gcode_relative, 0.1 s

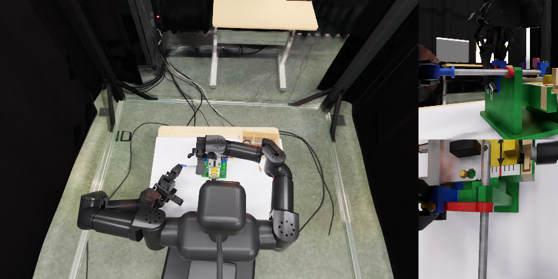R 444 77 128, 26 0 -97, 3 100 0, 9. L 366 207 116, 85 -52 0, 0 0 -100, 18. Camera -88 36 1337, 46 1 -89, 3 -100 1

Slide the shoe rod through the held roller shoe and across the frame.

T1 G91 G1 X0.0 Y0.0 Z0.0 A0.0 B0.0 C0.0 S0.0
T2 G91 G1 X0.0 Y-0.5 Z0.0 A0.0 B0.0 C0.0 S0.0
